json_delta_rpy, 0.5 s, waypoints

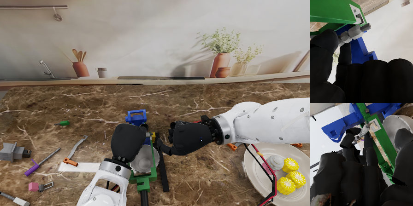R 460 -52 139, 16 47 -87, 21 -87 -44, 40, tips -3 -122 203, 10 -170 195, -25 -133 94, -8 -135 88, 8 -125 80. L 486 36 123, 55 -43 -72, 82 8 57, 11, tips 0 139 195, 6 153 184, -23 131 94, -13 128 84, 4 124 76. Camera 160 -10 625, 69 0 -73, 0 -100 0

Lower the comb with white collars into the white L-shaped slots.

{"right": {"position": {"x": 0.2, "y": 0.2, "z": 0.1}, "rotation": {"roll": -0.7, "pitch": -0.2, "yaw": 0.0}, "grip": 0.43, "thumb": {"thumb_x": 0.9, "thumb_y": -0.6, "thumb_z": -0.4}, "index": {"index_x": 0.5, "index_y": 0.8, "index_z": -0.4}, "little": {"little_x": 0.1, "little_y": 0.1, "little_z": 0.1}}, "left": {"position": {"x": -0.4, "y": -0.5, "z": -9.6}, "rotation": {"roll": 0.0, "pitch": 0.0, "yaw": 0.1}, "grip": 0.00, "thumb": {"thumb_x": -0.2, "thumb_y": -0.1, "thumb_z": 0.1}, "index": {"index_x": -0.1, "index_y": 0.3, "index_z": 0.2}}}
